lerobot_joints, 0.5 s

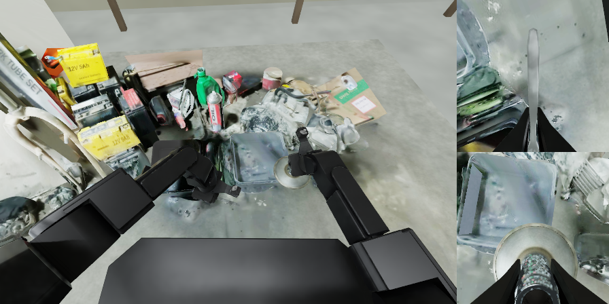R joints -8 14 16 -81 -15 -1 55, 552 -197 180, 49 10 -87, 21 -98 1, 34. L joints 27 -15 -49 65 -10 -70 -36, 454 74 123, -7 -19 -98, -94 34 0, 9. Torso joints 320. Base. Camera 218 24 780, 53 1 -85, 1 -100 0
{"right_j1.pos": -7.9, "right_j2.pos": 13.7, "right_j3.pos": 16.0, "right_j4.pos": -81.1, "right_j5.pos": -15.0, "right_j6.pos": -1.1, "right_j7.pos": 55.3, "right_grip.pos": 34, "left_j1.pos": 27.4, "left_j2.pos": -14.7, "left_j3.pos": -49.1, "left_j4.pos": 65.4, "left_j5.pos": -10.0, "left_j6.pos": -69.6, "left_j7.pos": -35.5, "left_grip.pos": 9, "t1.pos": 320.0, "forward.pos": 0.0, "left.pos": 0.0, "turn_left.pos": 0.0}

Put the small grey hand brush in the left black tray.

{"right_j1.pos": -7.9, "right_j2.pos": 13.7, "right_j3.pos": 16.0, "right_j4.pos": -81.1, "right_j5.pos": -15.0, "right_j6.pos": -1.1, "right_j7.pos": 55.3, "right_grip.pos": 0, "left_j1.pos": 27.4, "left_j2.pos": -14.7, "left_j3.pos": -49.1, "left_j4.pos": 65.4, "left_j5.pos": -10.0, "left_j6.pos": -69.6, "left_j7.pos": -35.5, "left_grip.pos": 0, "t1.pos": 320.0, "forward.pos": 22.5, "left.pos": 10.1, "turn_left.pos": 0.0}
